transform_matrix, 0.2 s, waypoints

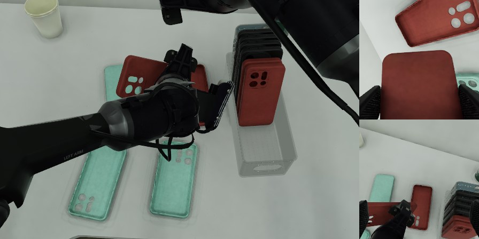R 417 -34 343, 63 22 -74, 35 -94 1, 99. L 417 19 128, 67 11 -73, -73 28 -63, 73. Camera 20 -28 691, 50 4 -86, 8 -100 0
right matrix: 0.693 0.345 0.633 0.417 0.265 -0.938 0.222 -0.034 0.670 0.014 -0.742 0.343; gripper: 0.099
left matrix: -0.140 -0.726 0.674 0.417 -0.954 0.282 0.106 0.019 -0.266 -0.628 -0.732 0.128; gripper: 0.073

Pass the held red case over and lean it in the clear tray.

right matrix: 0.707 0.320 0.631 0.394 0.246 -0.947 0.205 -0.010 0.663 0.010 -0.748 0.321; gripper: 0.100
left matrix: -0.343 -0.645 0.683 0.398 -0.797 0.584 0.152 0.010 -0.497 -0.492 -0.715 0.132; gripper: 0.063
